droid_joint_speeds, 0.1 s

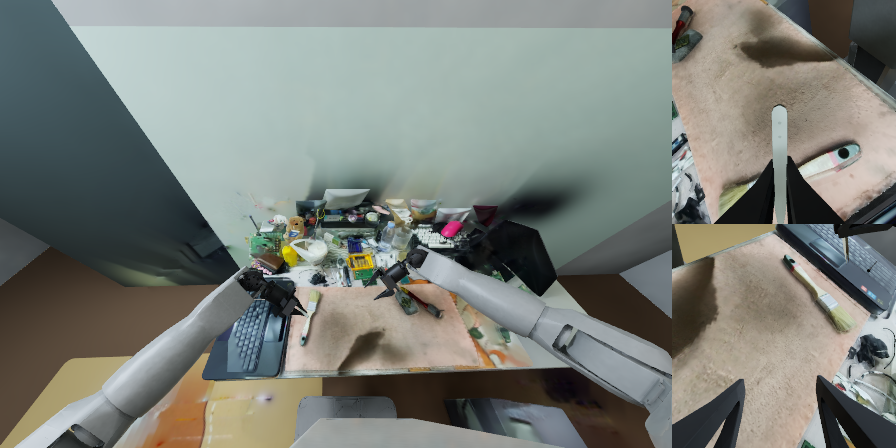R joints -38 -45 66 85 -13 30 67, 465 -77 107, -37 74 -56, 73 60 32, 52. L joints 4 50 -28 -103 0 -20 76, 385 170 120, -25 -71 -66, -81 52 -27, 8. Torso joints -205. Base. Camera 157 59 801, 69 0 -72, 0 -100 0

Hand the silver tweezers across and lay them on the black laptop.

[-0.19, 0.07, 0.09, 0.00, 0.46, 0.09, 0.13, 0.35, 0.00, 0.21, -0.03, -0.13, -0.45, -0.22, 0.03, 1.00, 0.000, 0.000, 0.000, 0.00]
